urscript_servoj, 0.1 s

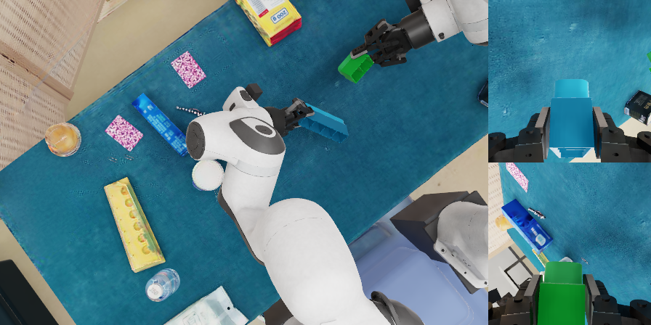R joints 16 15 -38 -134 73 102 -67, 496 -233 177, 21 85 -48, -63 -26 -73, 30. L joints -31 12 14 -129 -64 123 -20, 461 -41 167, -17 -71 -69, 13 -71 69, 29. Camera 362 183 1224, 8 -5 -100, -57 -82 -1
servoj([0.2732, 0.2571, -0.6623, -2.3300, 1.2685, 1.7884, -1.1773]) # right
rq_move(166) # right
servoj([-0.5386, 0.2126, 0.2382, -2.2563, -1.1191, 2.1389, -0.3471]) # left
rq_move(168) # left

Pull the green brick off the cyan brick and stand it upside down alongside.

servoj([0.2934, 0.3389, -0.6580, -2.2936, 1.1404, 1.7725, -1.0232]) # right
rq_move(254) # right
servoj([-0.5527, 0.3452, 0.2501, -2.1095, -0.9178, 2.0242, -0.5759]) # left
rq_move(255) # left
